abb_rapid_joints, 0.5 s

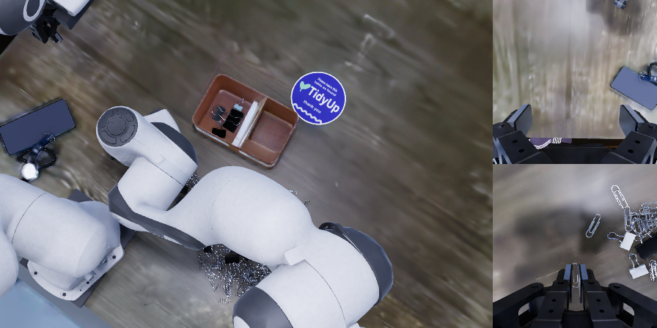R joints 42 40 31 -107 -31 140 69, 210 291 46, 1 2 -100, -41 -91 -2, 7. L joints 10 -34 16 -145 11 111 63, 325 488 327, -2 2 -100, -100 -1 2, 85. Camera 156 -9 1252, 14 10 -99, 57 -82 0
T_ROB_R: MoveAbsJ [41.6,39.8,30.8,-107.1,-30.7,139.8,69.3], vmax, fine, tool0;
T_ROB_R: g_MoveTo 6.7;
T_ROB_L: MoveAbsJ [10.3,-34.3,15.7,-145.4,10.8,111.4,63.3], vmax, fine, tool0;
T_ROB_L: g_MoveTo 85.0;

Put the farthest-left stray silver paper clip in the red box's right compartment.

T_ROB_R: MoveAbsJ [32.6,24.5,32.9,-114.7,-18.4,134.0,76.9], vmax, fine, tool0;
T_ROB_R: g_MoveTo 0.0;
